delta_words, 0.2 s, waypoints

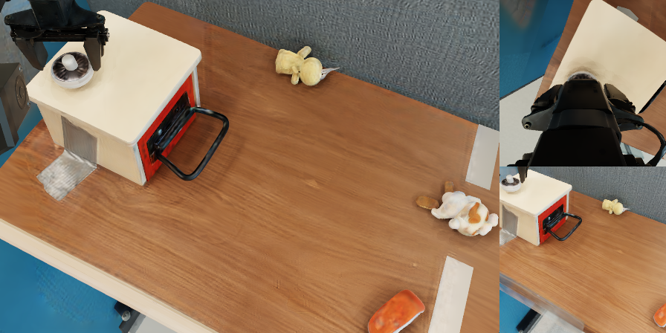R -198 489 455, 0 100 -1, 100 0 0, 55. Camera 629, 0 84 54, 100 0 0

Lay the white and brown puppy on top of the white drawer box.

R right 27 up 23 near 6 tipaway 1 ccw 2 open 1
